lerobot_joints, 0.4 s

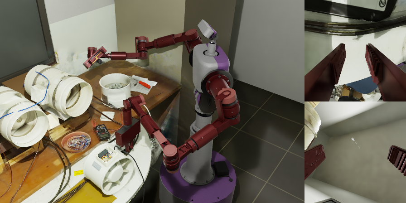R joints -23 69 52 -35 -14 -98 -47, 649 -187 396, -20 82 53, -75 -48 46, 92. L joints 16 63 -16 -95 -76 100 -24, 489 254 29, -1 1 -100, -66 -75 0, 28. Camera 503 1560 1235, -9 -82 -56, -99 11 0
{"right_j1.pos": -23.1, "right_j2.pos": 69.1, "right_j3.pos": 52.2, "right_j4.pos": -35.0, "right_j5.pos": -14.4, "right_j6.pos": -97.9, "right_j7.pos": -47.5, "right_grip.pos": 100, "left_j1.pos": 16.3, "left_j2.pos": 63.3, "left_j3.pos": -16.1, "left_j4.pos": -95.1, "left_j5.pos": -76.2, "left_j6.pos": 100.4, "left_j7.pos": -24.1, "left_grip.pos": 30}

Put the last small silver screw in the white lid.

{"right_j1.pos": -23.1, "right_j2.pos": 69.1, "right_j3.pos": 52.2, "right_j4.pos": -35.0, "right_j5.pos": -14.4, "right_j6.pos": -97.9, "right_j7.pos": -47.5, "right_grip.pos": 100, "left_j1.pos": 19.0, "left_j2.pos": 63.1, "left_j3.pos": -14.2, "left_j4.pos": -94.5, "left_j5.pos": -73.7, "left_j6.pos": 97.2, "left_j7.pos": -22.9, "left_grip.pos": 30}
